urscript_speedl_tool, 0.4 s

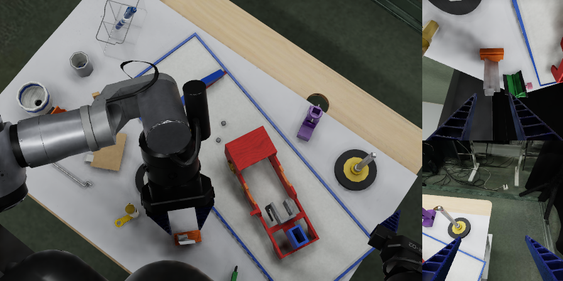R 361 1007 97, 40 59 70, 87 -2 -49, 103. L -48 1087 110, 9 87 -49, 99 0 16, 52. Camera 1197, 0 97 24, 100 0 0

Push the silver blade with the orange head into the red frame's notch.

speedl(in_tool([0.000, 0.000, 0.000, 0.00, 0.00, 0.00]), a=5) # right
rq_move(0) # right
speedl(in_tool([-0.002, -0.001, 0.030, 0.00, 0.00, 0.00]), a=5) # left
rq_move(127) # left
